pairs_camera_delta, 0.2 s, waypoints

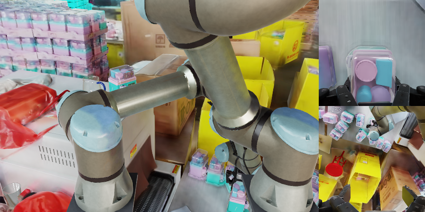R 387 -313 886, 3 56 83, -100 -1 4, 87. L 379 402 1351, -1 89 45, -95 -15 28, 64. Camera 1079, 0 -89 -45

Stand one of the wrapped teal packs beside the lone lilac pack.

L: position x=+0 y=+3 z=+1 rotation rx=+0.0 ry=-0.1 rz=-0.1 grip=-40
